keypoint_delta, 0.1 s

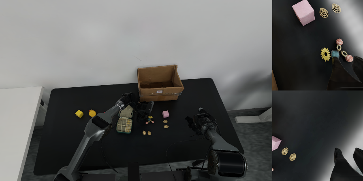R 348 911 337, 20 97 16, 65 -1 -76, 26. L 79 1004 454, 50 85 -16, -33 2 -94, 27. Camera 1050, 1 83 55, 100 -1 0

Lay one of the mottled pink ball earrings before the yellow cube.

R500500500503500496497500503 L510505496500498494504498502
